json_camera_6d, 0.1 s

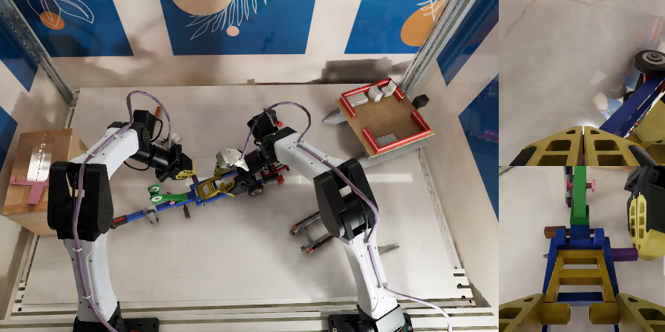R -78 43 929, -84 49 23, -35 -82 45, 47. L -163 17 968, 73 36 59, 67 -56 -49, 0. Camera 905, 0 -48 -88
{"right": {"position": [-0.078, 0.043, 0.929], "rotation": [-0.410, -0.294, -0.864, -0.352, -0.822, 0.447], "gripper": 0.047}, "left": {"position": [-0.163, 0.017, 0.968], "rotation": [-0.157, -0.747, 0.646, 0.669, -0.562, -0.487], "gripper": 0.000}}

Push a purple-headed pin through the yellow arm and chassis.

{"right": {"position": [-0.079, 0.044, 0.929], "rotation": [-0.410, -0.294, -0.863, -0.352, -0.822, 0.447], "gripper": 0.003}, "left": {"position": [-0.184, 0.003, 0.960], "rotation": [-0.167, -0.748, 0.643, 0.667, -0.566, -0.485], "gripper": 0.000}}
